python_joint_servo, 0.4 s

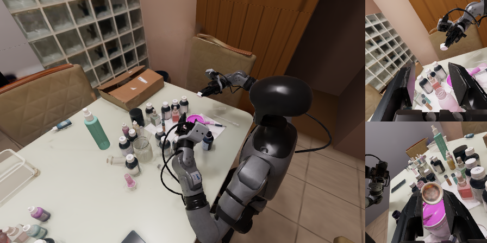R joints -47 -67 12 16 81 47 58, 331 -134 166, 34 93 -10, 79 -34 -51, 26. L joints -17 62 13 -38 -46 10 -32, 259 68 214, 46 -88 12, -71 -45 -55, 45. Camera 22 442 654, 41 -57 -72, -81 -59 0
right.servo_j([-0.817, -1.174, 0.202, 0.271, 1.409, 0.824, 1.011])
right.gripper.move(0.026)
left.servo_j([-0.303, 1.079, 0.219, -0.670, -0.801, 0.179, -0.563])
left.gripper.move(0.045)

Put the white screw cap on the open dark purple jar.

right.servo_j([-0.735, -1.128, 0.130, 0.315, 1.495, 0.771, 1.144])
right.gripper.move(0.000)
left.servo_j([-0.692, 0.926, -0.191, -0.519, -0.526, 0.084, -0.570])
left.gripper.move(0.044)
